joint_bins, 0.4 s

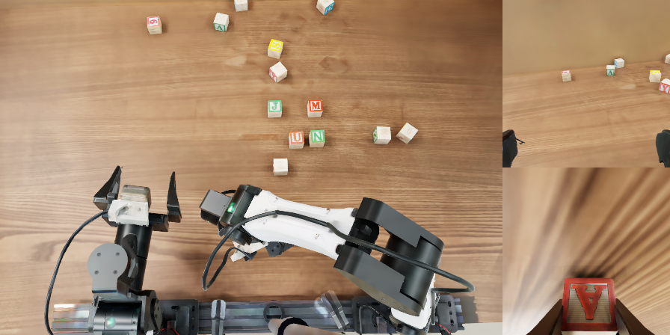R joints 62 114 70 -63 19 -51, 178 -31 27, 16 -39 -91, 90 43 -2, 29. L joints -1 1 1 -5 5 4, 243 232 181, 99 -11 -8, -12 -99 -7, 94. Camera 21 46 902, 31 0 -95, -2 -100 0

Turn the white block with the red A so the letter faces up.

94 97 114 146 84 94 0 128 128 128 128 128 128 255
